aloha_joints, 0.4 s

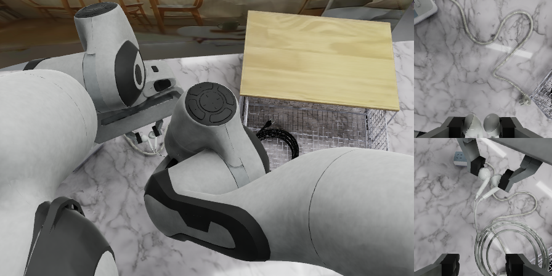R joints 39 -1 -5 -145 10 156 21, 413 63 228, 15 19 -97, 77 -64 0, 42. L joints -3 10 -5 -125 -11 117 26, 482 130 216, -31 -15 -94, 32 -95 5, 29. Camera 87 40 960, 45 -4 -89, -9 -100 0
[-0.046, 0.175, -0.088, -2.176, -0.200, 2.041, 0.461, 0.37, 0.685, -0.024, -0.084, -2.530, 0.166, 2.731, 0.369, 0.53]

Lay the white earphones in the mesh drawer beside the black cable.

[-0.046, 0.175, -0.088, -2.176, -0.200, 2.041, 0.461, 0.00, 0.691, 0.017, -0.077, -2.527, 0.191, 2.786, 0.355, 0.54]
